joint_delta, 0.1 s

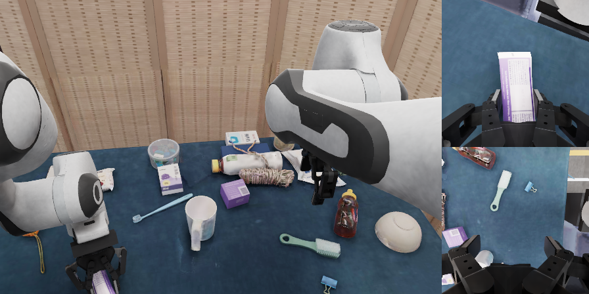R joints 1 -40 1 -153 1 114 44, 335 -241 316, 0 0 -100, -100 -3 0, 85. L joints -5 10 3 -154 -14 132 118, 269 212 42, -51 -15 -85, -43 90 10, 41. Camera -152 -30 850, 75 -4 -66, -5 -100 1

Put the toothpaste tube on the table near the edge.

L501506500481487531495460
